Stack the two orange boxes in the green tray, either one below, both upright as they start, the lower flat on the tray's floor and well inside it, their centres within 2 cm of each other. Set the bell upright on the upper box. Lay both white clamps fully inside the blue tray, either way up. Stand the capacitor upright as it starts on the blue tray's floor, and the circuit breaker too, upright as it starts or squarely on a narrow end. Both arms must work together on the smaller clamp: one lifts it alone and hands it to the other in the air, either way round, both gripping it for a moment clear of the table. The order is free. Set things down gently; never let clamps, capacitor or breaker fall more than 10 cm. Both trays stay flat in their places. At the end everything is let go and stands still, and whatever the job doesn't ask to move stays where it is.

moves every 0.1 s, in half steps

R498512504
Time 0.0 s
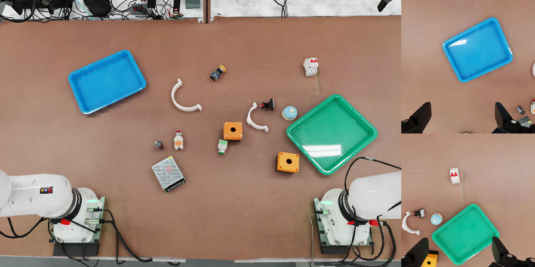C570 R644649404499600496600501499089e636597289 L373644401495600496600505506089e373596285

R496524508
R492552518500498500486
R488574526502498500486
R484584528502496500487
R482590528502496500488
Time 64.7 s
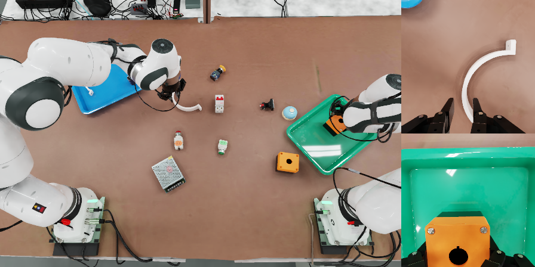C570 R644754355500600500559500419072e642596283 L464752386499600499581501558030e398616317

L496492496
L496494494
L496494494
L496494494
L496494494
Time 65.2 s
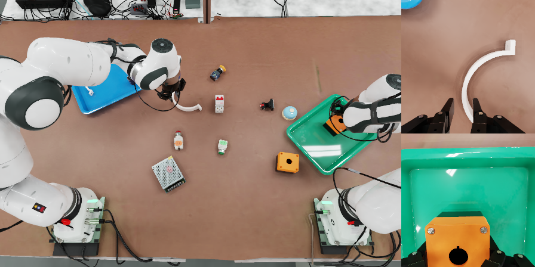C570 R644754355500600500559500419072e642596283 L464752386499600499582501558030e398616317

L496494494
L496494494
L496496494
L496498494
L498500496
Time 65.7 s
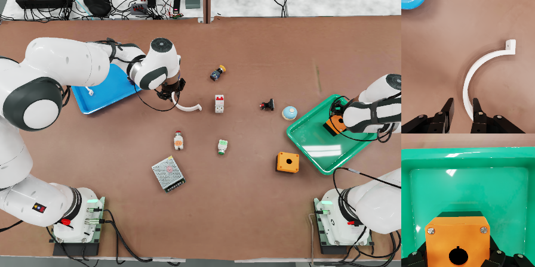C570 R644754355500600500559500419072e642596283 L463751386499600499582501558030e398615317

hold
hold
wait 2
R498508500 L502524502
R498518500 L502540502
R498522498 L502550504
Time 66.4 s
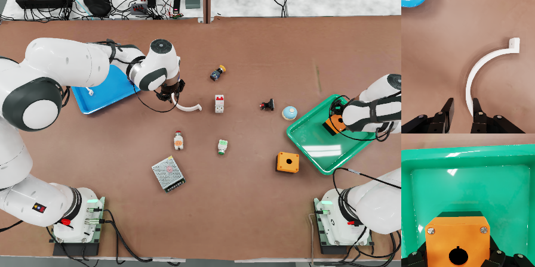C570 R643754355498600501557502418072e641596284 L463752384499600498582502557030e398616317

R502524496 L504556508
R508524494498496496490 L506558512
R510520494498496496490 L506554516
R510518496498496496490 L506548516
R510514496498496496490 L508542518
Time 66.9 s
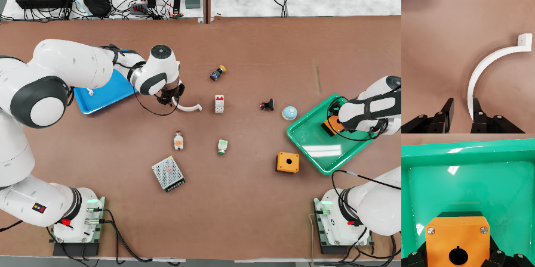C570 R643756355497600500557502418072e639597287 L462759383500600497582502558030e399618319

R508514498500494496490 L508538518
R508512498500494496490 L508538520
R508514498498494496490 L508538520
R508514496498496496490 L508538520
R510512496498496496490 L506536518
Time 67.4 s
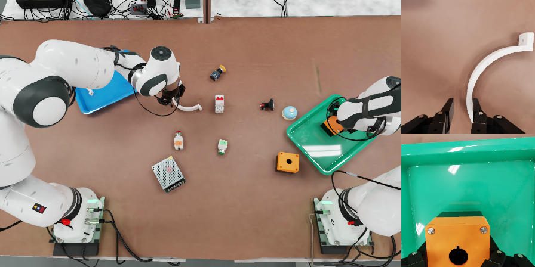C570 R643757355497600501557502418072e638597288 L463760383500600498582501558030e400619320

R510510498498496494490 L506536518
R510510498498494494490 L506536518
R508508500498494496490 L506536518
R508506500500496496490 L506536518
R506504502 L504534516
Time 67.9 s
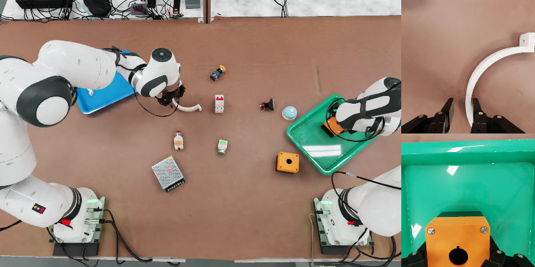C570 R644758354499600500559501419072e637597289 L462763384499600498582501557030e400620321

R504500502 L506522514
L508504512
L506490508
L500484502
L496486496
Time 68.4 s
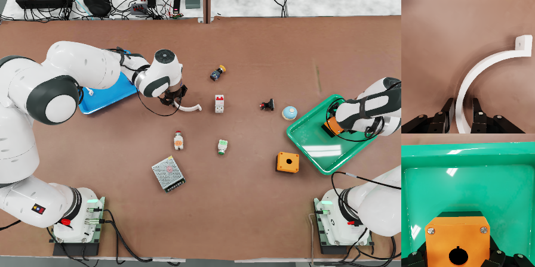C570 R644758355499600500559501419072e636597290 L464766387500600499582501557030e402623323

L492488492
L492490492
L490490492
L492492492
L492494492
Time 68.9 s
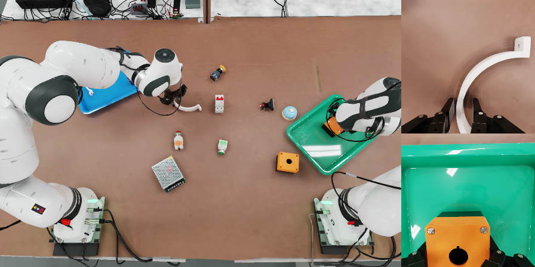C570 R644758355500600500559500419072e636597290 L464765387499600499582501558030e402623323

L494498492
L496500492
L498500494
hold
hold
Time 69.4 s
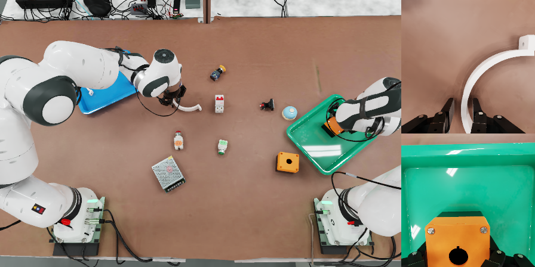C570 R644758355500600500559500419072e636597290 L463765385498600499582502557030e401622322

hold
hold
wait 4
R496498500
R496500498
R496500498
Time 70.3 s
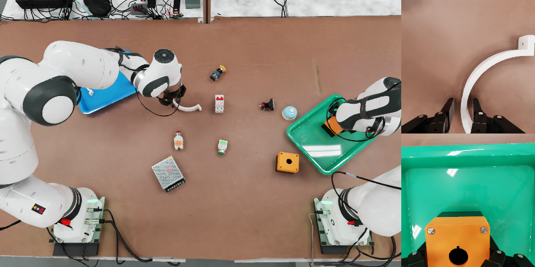C570 R644758355499600501558501419072e637597289 L463765386499600499582502557030e401622322

R498500496
R498502496
R498502496498500500517 L500502500500500498470
R498500498498500500517 L500502500500500498470
R498500500500500500517 L500502500500500500473
R498500502500500500514 L498502498500500500489
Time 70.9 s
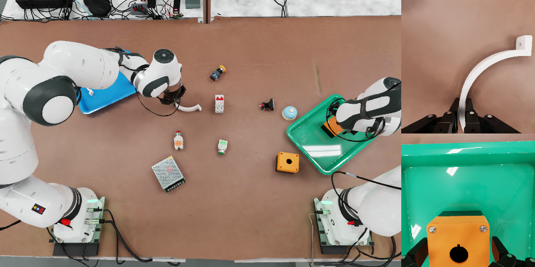C570 R644758354499600500559501419089e637597289 L463765386499600500582501557011e401622322

L498502498500500500489
L498502498500500500489
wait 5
R502488500 L498492500
R502476500 L498484500
R502448500 L494464500498496500490
R498422504502498502500 L490446504
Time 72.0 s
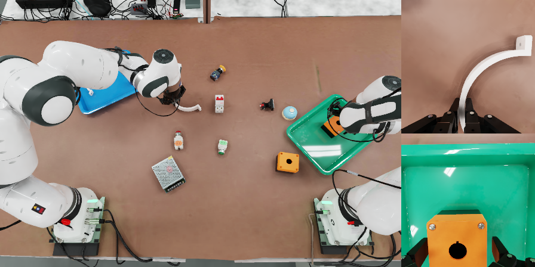C570 R644757354501600499559498419089e639597287 L463764386499600500582501558011e401622322

R486412500502488504500 L476436508498486500490
R474412494502476504500 L464432508498480500490
R460432484500464504500 L454436508498472500490
R450452476498454502500 L446444508498470500490
R446472468496446500500 L444450508498468500490
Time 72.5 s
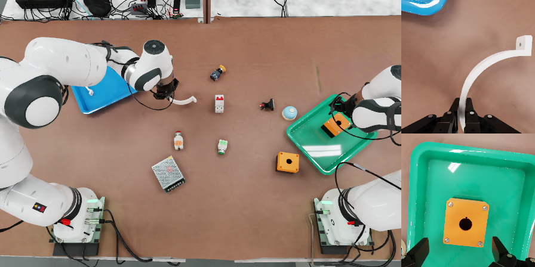C570 R639742353500600498571498430089e650596266 L456755389500600501573500569011e396615318

R446482464496442498500 L442454510498466500490
R444490464496442498500 L442458512498466500490
R440492464494440498500 L440458514496466500490
R440494464494440500500 L440462514496464500490
R440494464494438500500 L440466516498464500490
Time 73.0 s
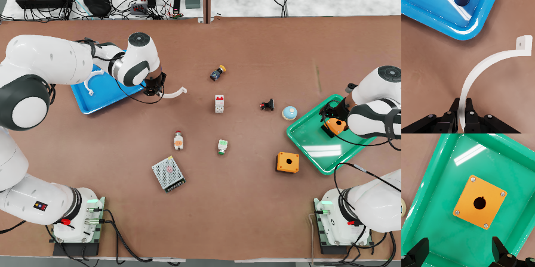C570 R631740347503600495589495455089e652597261 L446750391500600500558500581011e392611314

R442494464494438500500 L440468516498462500490
R442494462494438498500 L440472516498462500490
R444492462494440498500 L440472516498462500490
R444492462494440498500e532510494 L440474516498464500490
R444494462494438500500e534510496 L440476516498462498490
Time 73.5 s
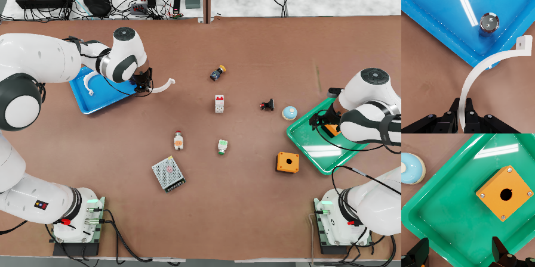C570 R620739341507599492599492492089e654598260 L432747395499600500535500594011e389609312

R444494460494438500500 L440476516498462498490
R444494460494438500500 L440480518498462498490
R448494458492440500500 L442482518498462498490
R448494458492440500500 L442484520498462498490
R448494458492438500500 L444484520498462498490
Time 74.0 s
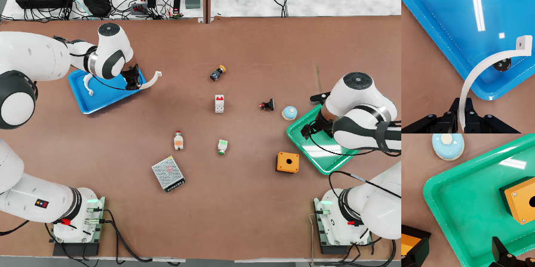C570 R611738334511599491596492527089e658598262 L420746398499600500511500599011e385608312

R448494458492438500500 L444486520498462498490
R448494458492438500500 L444486520500462498490
R448494458492440498500 L442486520500464498490
R446492456492440498500 L444486522500464498490
R446492456492440498500 L444486522500462498490
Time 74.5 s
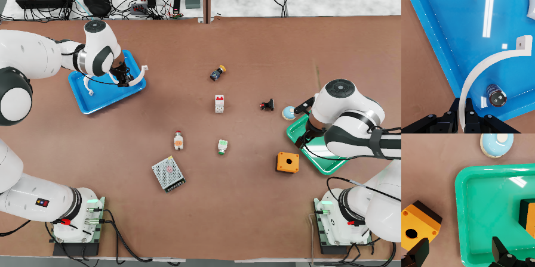C570 R603737327516598492580492559089e659599264 L407747401499600499487501599011e383608312

R446492456490440498500 L444488524500462498490
R448492458488440498500 L444492524500462498490
R448492458488440498500 L446496526500464498490
R446498458488442498500 L450508526500466498490
R446508456486444498500 L454520526500466496490
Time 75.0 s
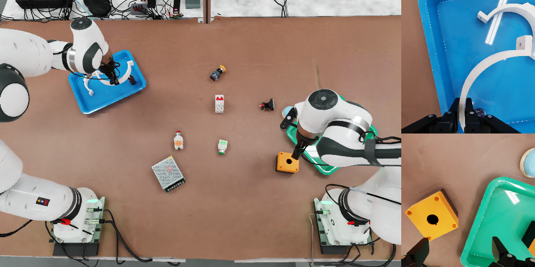C570 R594736320520598495554493584089e659598268 L396747403499600499464501593011e381608313

R448520458486446496500 L466534524500474496490
R456530464488452496500 L476546524500480498490
R464534472490460494500 L486546524502486498490
R466536480490468494500 L496544524502490498490
R468534484492472494500 L500536524502494498490
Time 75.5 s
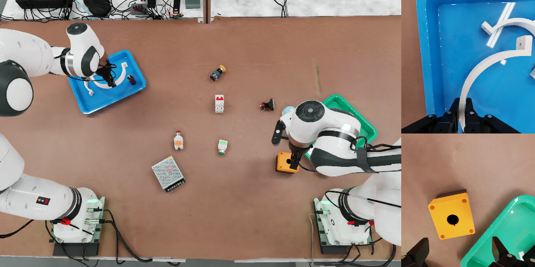C570 R589739314522597496532497595089e655597273 L390753404499600499454501589011e380610316

R470532488492476496500 L500530524
R472530490494478496500 L500524524500496498490
R472528490494480496500 L500522524
R474526492494482498500 L500518526
R476524492494484498500 L502518528
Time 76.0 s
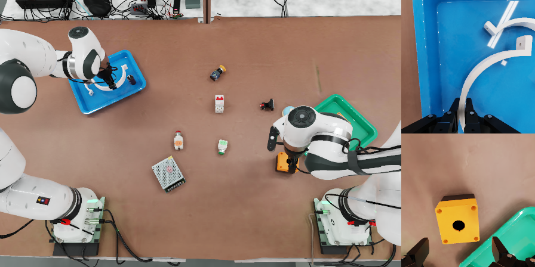C570 R587741312524597497522498597089e650596275 L390757403500600498453501588011e380612319

R476524492494484498500 L502518528502496498490
R480522494494488498500 L504514528
R482518496494492498500 L504510528
R484516498496494498500 L504508528
R484516498496494498500 L504506528
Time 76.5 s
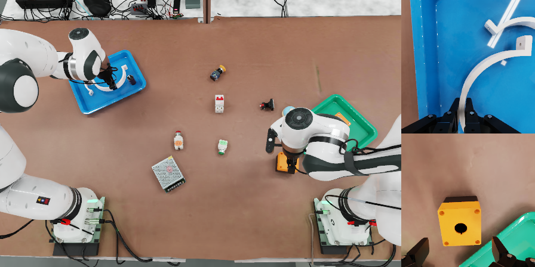C570 R586742311524597497518499598089e647596276 L390759404500600499451501587011e380613320

R484516498496494498500 L504504524
R484516498496494498500 L502506518
R488516500 L502504510
R496514502
R500510502
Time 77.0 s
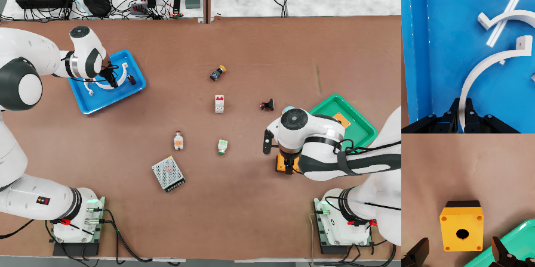C570 R584744311525597496516500599089e643596277 L390760408501600500450500587011e381615322

R502504500 L502496494
L500496494
R500496498 L500496494
R500494496 L498496494
R500494496 L498496494
